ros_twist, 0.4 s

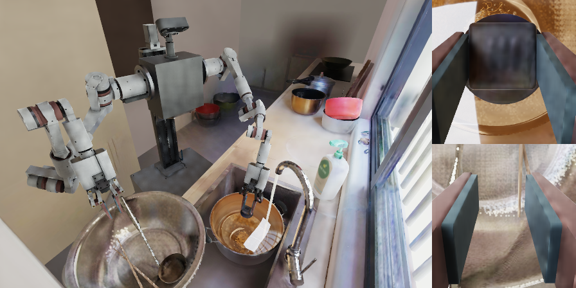R 475 -536 195, 24 1 -97, 0 -100 -1, 25. L 641 -99 -4, 11 -39 -91, -96 -27 0, 33. Camera 979 -579 713, -61 55 -56, 67 74 0

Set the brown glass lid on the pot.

right_twist: {linear: {x: 0.000, y: 0.000, z: 0.000}, angular: {x: 0.00, y: 0.00, z: 0.00}}
right_gripper: {position: 0.025}
left_twist: {linear: {x: 0.003, y: -0.004, z: -0.005}, angular: {x: -0.02, y: 0.01, z: 0.01}}
left_gripper: {position: 0.049}
